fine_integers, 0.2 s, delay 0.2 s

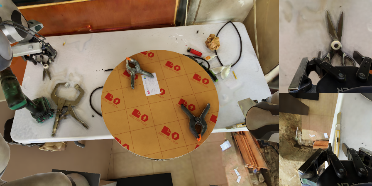R 316 -378 32, 0 -2 -100, 95 32 -1, 36. L 572 592 11, -14 -4 -99, -29 96 0, 88. Camera 93 21 763, 41 8 -91, 9 -100 -5
31618,-37807,3198,18267,25466,-210,3584,57161,59165,1126,4349,-29692,302,8784

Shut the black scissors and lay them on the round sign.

32205,-37939,1862,18286,25534,-87,3630,58070,59387,1567,4481,-29692,320,6701
